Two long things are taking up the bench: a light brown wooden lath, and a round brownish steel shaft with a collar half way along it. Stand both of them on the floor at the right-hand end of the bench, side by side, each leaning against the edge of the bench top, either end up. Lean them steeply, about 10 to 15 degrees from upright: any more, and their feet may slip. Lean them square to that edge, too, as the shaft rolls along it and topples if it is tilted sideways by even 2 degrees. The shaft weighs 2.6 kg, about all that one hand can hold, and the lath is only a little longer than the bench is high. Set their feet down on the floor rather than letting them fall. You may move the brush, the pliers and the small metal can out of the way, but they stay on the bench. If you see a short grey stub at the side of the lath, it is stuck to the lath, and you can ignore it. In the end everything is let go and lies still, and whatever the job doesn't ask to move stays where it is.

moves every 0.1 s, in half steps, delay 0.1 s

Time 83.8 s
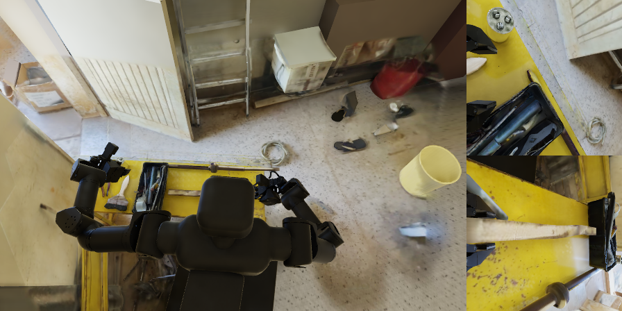C559 R520825383422562503504501600030e593765305 L355805411530584544581502442061e368733310

R499492504
R499492504
R499494504
R499494504
R499492504
R499492504
R499492504
R499492504
R499492504
R499492504
R499492504
R498494501
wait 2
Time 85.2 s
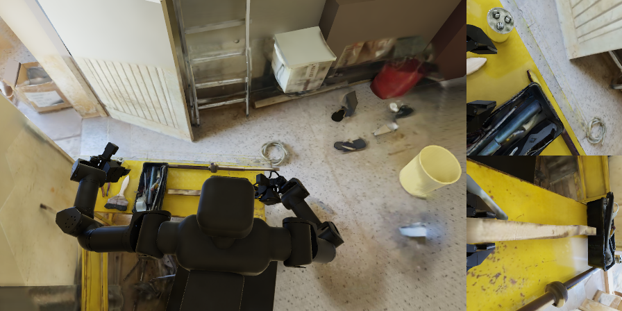C559 R520824383421562503504501600030e593765304 L355805411530584544581502442061e368733310

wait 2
R504500499501506502490
R511502499502512507490
R523506492501522513490
R530508488501532517490
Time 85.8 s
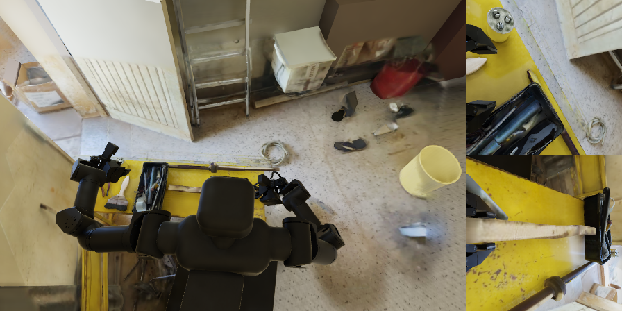C559 R521823383419559509511499599030e594765301 L355805411530584544581502442061e368733310

R547510482500544523490
R554508476500552531490
R564506472497556532490
R565504468493558531490
